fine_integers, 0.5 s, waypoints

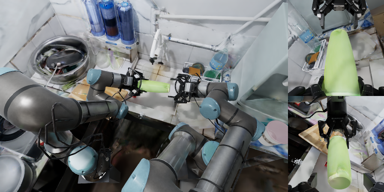R 343 -127 245, 45 69 -56, 86 -17 48, 87. L 391 0 203, 16 -83 -53, -85 15 -50, 61. Camera -136 36 986, 51 -3 -86, -4 -100 1
34344,-12709,24469,-18218,-19048,-13675,8694,39132,-34,20337,13306,-20953,12735,6081

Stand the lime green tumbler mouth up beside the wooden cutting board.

33657,-13722,25332,-18219,-19053,-13674,8760,51040,5285,17956,12334,-27138,13697,2055
